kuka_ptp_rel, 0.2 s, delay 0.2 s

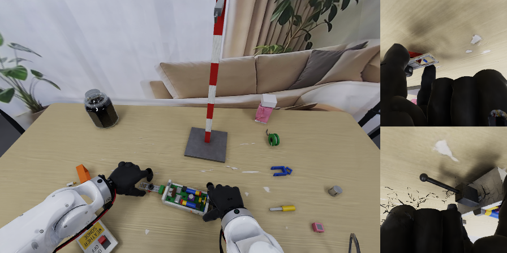R joints -95 -57 43 -109 -71 37 19, 357 -87 28, 12 48 -87, -96 26 1, 69, tips -14 -98 213, 2 -189 207, -4 -128 129, 4 -129 100, 23 -132 101. L joints 85 -47 -55 -88 58 -12 1, 423 156 26, -13 -50 -86, 97 -25 0, 32, tips -18 139 196, -5 174 189, -21 139 96, -6 135 87, 10 128 81. Camera 161 -12 621, 68 1 -74, 0 -100 -1

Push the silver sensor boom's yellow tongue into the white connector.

R: GRIP(25.8)
L: PTP_REL {A1 0.12, A2 -0.22, A3 0.10, A4 -0.32, A5 0.05, A6 0.78, A7 -0.23}
L: GRIP(22.2)
L: SET_thumb({thumb_x 4.0, thumb_y 4.3, thumb_z -2.0})
L: SET_index({index_x 3.0, index_y -6.1, index_z -3.4})
